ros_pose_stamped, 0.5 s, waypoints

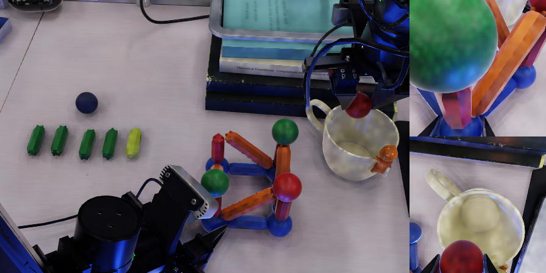R 430 -176 124, 13 3 -99, 13 -99 -1, 33. L 303 0 20, 67 -64 -37, -70 -72 0, 34. Camera -41 -26 609, 63 6 -77, 10 -100 0
right_pose: {position: {x: 0.4302, y: -0.1762, z: 0.1242}, orientation: {x: -0.996, y: -0.064, z: -0.068, w: 0.012}}
right_gripper: {position: 0.0328}
left_pose: {position: {x: 0.3032, y: 0.0001, z: 0.0197}, orientation: {x: 0.767, y: -0.312, z: 0.520, w: 0.208}}
left_gripper: {position: 0.0337}

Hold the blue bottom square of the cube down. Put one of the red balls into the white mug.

right_pose: {position: {x: 0.4324, y: -0.1904, z: 0.1150}, orientation: {x: -0.998, y: -0.019, z: -0.067, w: 0.003}}
right_gripper: {position: 0.0000}
left_gripper: {position: 0.0000}
